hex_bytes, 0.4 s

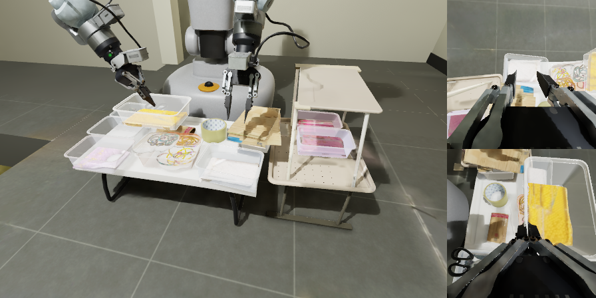R -204 288 632, 55 82 -17, -21 -6 -98, 2. L 30 281 531, -13 88 -46, -97 -1 25, 40. Camera 450, -1 58 81, 100 1 0

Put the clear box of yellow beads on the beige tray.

800800800800800800FFF886AB668875983E78790D
